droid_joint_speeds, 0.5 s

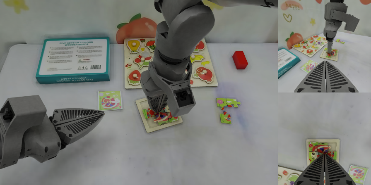R joints 11 -2 -134 -46 -19 56 30, 564 -34 20, 6 3 -100, -27 96 1, 0. L joints 95 34 -5 -117 -11 33 -56, 503 115 99, 47 -74 -48, -84 -54 0, 0. Camera 256 45 584, 54 -5 -84, -4 -100 3

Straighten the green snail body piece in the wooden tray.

[0.06, -0.01, 0.01, -0.03, 0.07, 0.04, 0.06, 0.67, 0.00, 0.00, 0.00, 0.00, 0.00, 0.00, 0.00, 1.00]
